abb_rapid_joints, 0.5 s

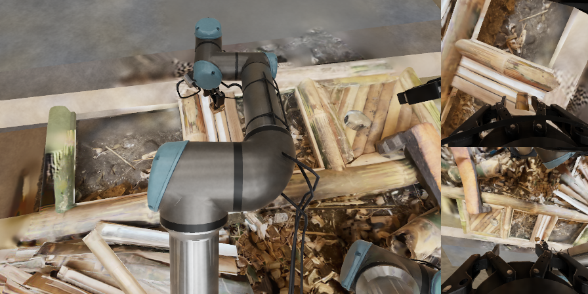R joints 44 -127 111 -95 -71 -40, 372 -272 592, 48 -2 -88, 3 100 -1, 88. L joints 68 -38 56 -108 -90 57, 793 25 209, -1 0 -100, 98 18 -1, 65. Camera 169 238 1041, 45 -18 -87, -37 -93 0
T_ROB_R: MoveAbsJ [44.5,-127.2,110.9,-95.5,-70.7,-40.2], vmax, fine, tool0;
T_ROB_R: g_MoveTo 87.6;
T_ROB_L: MoveAbsJ [67.8,-37.8,56.4,-107.8,-90.3,57.0], vmax, fine, tool0;
T_ROB_L: g_MoveTo 65.2;

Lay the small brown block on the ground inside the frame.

T_ROB_L: MoveAbsJ [66.3,-32.5,52.0,-109.4,-90.2,58.6], vmax, fine, tool0;
T_ROB_L: g_MoveTo 65.3;
